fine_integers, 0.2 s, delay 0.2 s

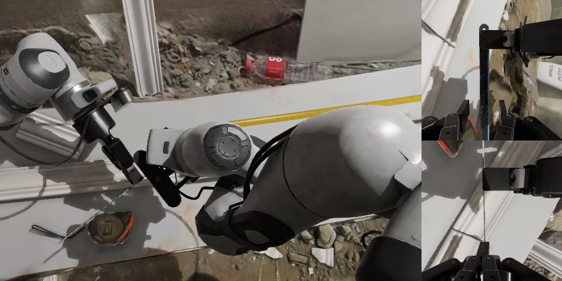R 488 28 114, 43 25 -87, 75 44 50, 2. L 455 111 112, -75 -44 -49, -42 -25 87, 43. Camera 72 19 963, 46 -9 -88, -19 -98 0
48770,2760,11389,13908,24425,6484,185,45517,11089,11192,18704,-10612,-6197,4325

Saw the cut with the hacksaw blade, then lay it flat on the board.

49033,2722,11367,13556,24749,6369,48,47925,12682,12556,18847,-11018,-5807,8690
